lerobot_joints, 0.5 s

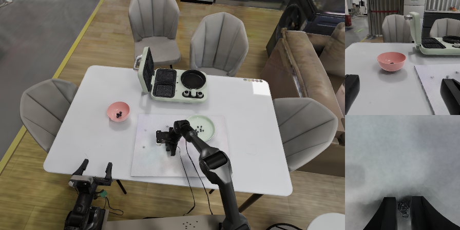R joints 30 131 -103 17 59 -75, 375 11 21, -5 28 -96, 99 15 0, 12. L joints -5 -2 3 3 6 -3, 183 288 193, 100 -3 -7, -3 -100 -2, 84. Camera -99 -29 1029, 56 3 -83, 9 -100 3
{"right_j1.pos": 30.0, "right_j2.pos": 131.4, "right_j3.pos": -102.5, "right_j4.pos": 17.1, "right_j5.pos": 59.0, "right_j6.pos": -75.5, "right_grip.pos": 14, "left_j1.pos": -5.1, "left_j2.pos": -1.6, "left_j3.pos": 3.1, "left_j4.pos": 2.8, "left_j5.pos": 6.4, "left_j6.pos": -2.5, "left_grip.pos": 100}

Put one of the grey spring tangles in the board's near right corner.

{"right_j1.pos": 30.0, "right_j2.pos": 131.5, "right_j3.pos": -102.7, "right_j4.pos": 17.0, "right_j5.pos": 59.8, "right_j6.pos": -75.5, "right_grip.pos": 9, "left_j1.pos": -5.1, "left_j2.pos": -1.6, "left_j3.pos": 3.1, "left_j4.pos": 2.8, "left_j5.pos": 6.4, "left_j6.pos": -2.5, "left_grip.pos": 100}
